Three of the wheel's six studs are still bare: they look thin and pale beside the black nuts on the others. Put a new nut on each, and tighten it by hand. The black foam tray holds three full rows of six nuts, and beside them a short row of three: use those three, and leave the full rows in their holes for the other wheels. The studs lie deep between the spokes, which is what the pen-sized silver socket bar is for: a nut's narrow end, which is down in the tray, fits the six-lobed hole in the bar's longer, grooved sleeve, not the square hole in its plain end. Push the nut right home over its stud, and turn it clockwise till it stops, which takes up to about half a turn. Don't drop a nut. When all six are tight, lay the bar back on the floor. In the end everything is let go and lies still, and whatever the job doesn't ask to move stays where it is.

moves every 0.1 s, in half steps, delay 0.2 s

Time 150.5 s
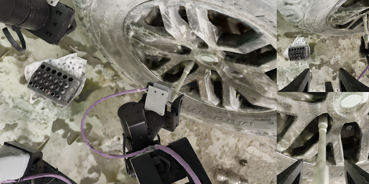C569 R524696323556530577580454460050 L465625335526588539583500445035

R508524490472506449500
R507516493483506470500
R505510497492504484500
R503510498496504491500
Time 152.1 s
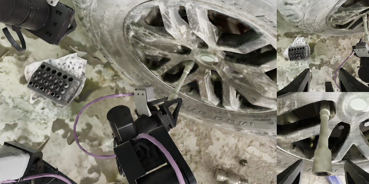C569 R525700321568523570557424470050 L465625335526588539583500445035

R500500500500500500469
R500500500500500500480
R500500500500500500480
R500500500500500500480
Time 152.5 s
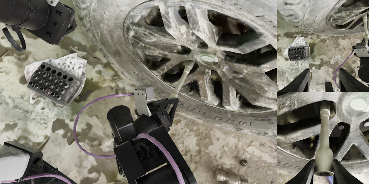C569 R525700321568523570557423470021 L465625335526588539583500445035

R502506499497500507490
R505512497493500514490
R500502504503498538490
R497492509515496560490
R490482518532492584490
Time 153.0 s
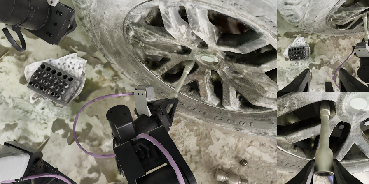C569 R525700321567525570560427468021 L465625335526588539583500445035

R485474524547492603490
R482470531559492617490
R479464535568492628490
R485466531566494621490
